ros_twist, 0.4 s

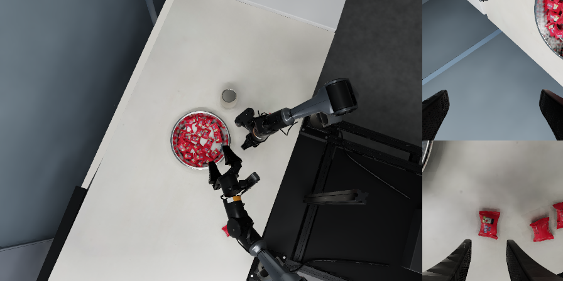R 203 -143 68, -2 -1 -100, -48 -88 2, 37. L 307 5 255, 63 -73 -27, 25 51 -82, 99. Camera 282 164 1463, 6 -16 -98, -93 -35 0

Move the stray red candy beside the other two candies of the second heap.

right_twist: {linear: {x: 0.002, y: -0.001, z: -0.020}, angular: {x: 0.00, y: 0.00, z: -0.02}}
right_gripper: {position: 0.037}
left_twist: {linear: {x: 0.000, y: 0.000, z: 0.000}, angular: {x: 0.00, y: 0.00, z: 0.00}}
left_gripper: {position: 0.100}
